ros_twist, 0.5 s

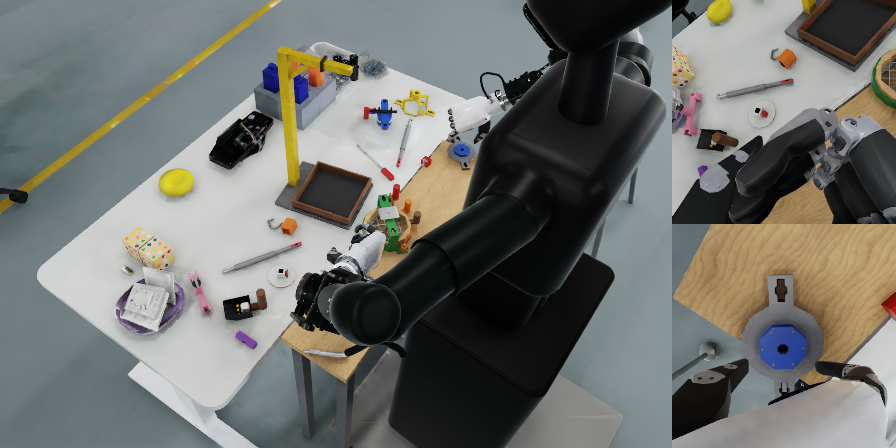R 324 -357 49, 1 0 -100, 75 67 1, 53, tips -14 108 193, -15 185 200, -26 128 150, -48 134 143, -69 139 137. L 283 233 190, 68 -10 -72, -45 -84 -31, 33, tips 57 128 192, 60 184 201, 60 135 146, 80 139 136, 101 145 128. Camera -145 775 1143, 40 -48 -78, -77 -64 0

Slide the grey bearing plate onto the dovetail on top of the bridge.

right_twist: {linear: {x: -0.002, y: 0.001, z: -0.008}, angular: {x: -0.01, y: 0.01, z: 0.04}}
right_gripper: {position: 0.059}
right_thumb: {thumb_x: 0.000, thumb_y: 0.000, thumb_z: 0.000}
right_index: {index_x: 0.000, index_y: 0.000, index_z: 0.000}
right_middle: {middle_x: 0.000, middle_y: 0.000, middle_z: 0.000}
right_ring: {ring_x: 0.000, ring_y: 0.000, ring_z: 0.000}
right_little: {little_x: 0.000, little_y: 0.000, little_z: 0.000}
left_twist: {linear: {x: 0.000, y: 0.000, z: 0.000}, angular: {x: 0.00, y: 0.00, z: 0.00}}
left_gripper: {position: 0.037}
left_thumb: {thumb_x: 0.000, thumb_y: 0.000, thumb_z: 0.000}
left_index: {index_x: 0.000, index_y: 0.000, index_z: 0.000}
left_middle: {middle_x: 0.000, middle_y: 0.000, middle_z: 0.000}
left_ring: {ring_x: 0.000, ring_y: 0.000, ring_z: 0.000}
left_little: {little_x: 0.000, little_y: 0.000, little_z: 0.000}
